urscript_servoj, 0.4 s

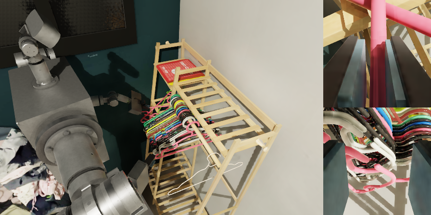R joints 100 -67 -10 86 -94 -70 -150, 266 -125 166, 88 48 0, 0 0 100, 30. L joints -86 -92 105 -89 5 33 20, 511 348 22, 77 -18 -62, -45 -84 -31, 8. Camera 20 -580 955, 41 62 -67, 83 -55 0
servoj([1.7495, -1.1706, -0.1698, 1.5066, -1.6455, -1.2207, -2.6222]) # right
rq_move(161) # right
servoj([-1.5023, -1.5973, 1.8338, -1.5485, 0.0852, 0.5812, 0.3542]) # left
rq_move(229) # left

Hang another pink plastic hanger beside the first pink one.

servoj([1.7523, -1.1711, -0.1689, 1.4993, -1.6445, -1.2205, -2.6220]) # right
rq_move(162) # right
servoj([-1.4233, -1.5816, 1.7899, -1.7051, 0.1022, 0.5353, 0.3522]) # left
rq_move(255) # left
